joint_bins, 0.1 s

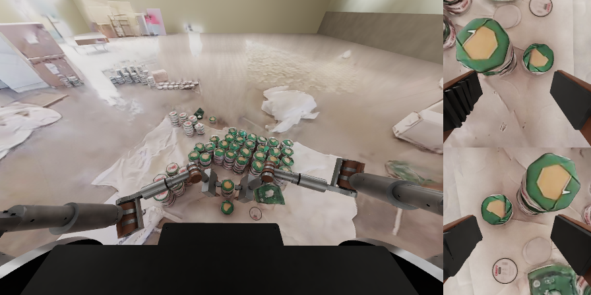R joints -55 66 25 -88 46 59 -9, 467 -106 175, 10 40 -91, 97 -25 0, 72. L joints -106 -93 142 -82 -25 70 31, 491 22 170, -3 -45 -89, -100 5 1, 72. Torso joints 15. Base. Camera 153 0 964, 67 0 -75, 0 -100 1

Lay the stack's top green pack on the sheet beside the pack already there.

132 127 131 135 134 127 121 255 118 126 125 141 121 127 135 255 128 128 128 128
